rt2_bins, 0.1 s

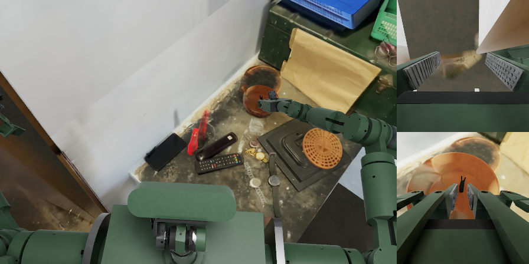R 750 -274 28, 66 13 -74, 19 -98 0, 21. L 343 504 417, 30 -2 -95, -64 -74 -19, 85. Camera -123 -34 1145, 53 3 -85, 5 -100 0

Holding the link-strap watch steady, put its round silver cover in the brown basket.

0 128 128 128 128 128 128 182 128 128 128 128 128 128 0
